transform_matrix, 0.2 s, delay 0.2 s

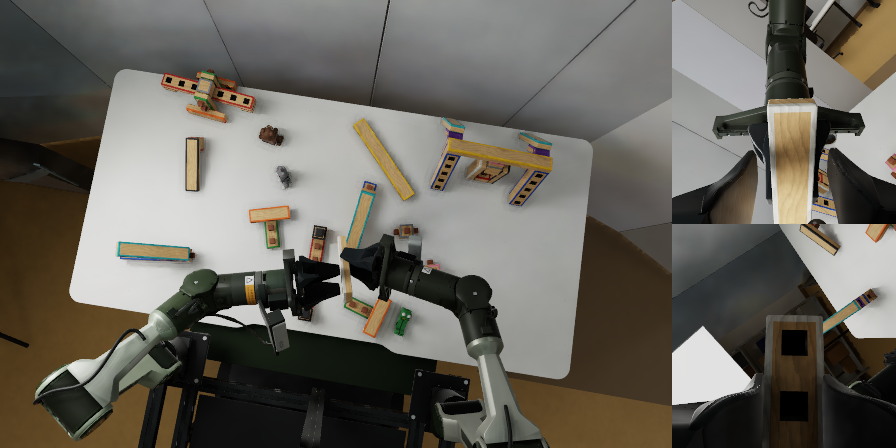R 262 -38 321, 16 95 -28, -58 -14 -80, 31. L 212 -20 355, 27 -96 -2, -58 -15 -80, 46. Camera 210 -23 1295, 11 2 -99, 18 -98 0
right matrix: 0.799 -0.581 0.157 0.262 -0.290 -0.144 0.946 -0.038 -0.527 -0.801 -0.283 0.321; gripper: 0.031
left matrix: -0.765 -0.583 0.273 0.212 -0.229 -0.149 -0.962 -0.020 0.601 -0.799 -0.020 0.355; gripper: 0.046

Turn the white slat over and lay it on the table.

right matrix: 0.798 -0.581 0.158 0.263 -0.292 -0.143 0.946 -0.038 -0.527 -0.801 -0.284 0.321; gripper: 0.000
left matrix: -0.769 -0.583 0.262 0.213 -0.216 -0.150 -0.965 -0.032 0.602 -0.799 -0.011 0.355
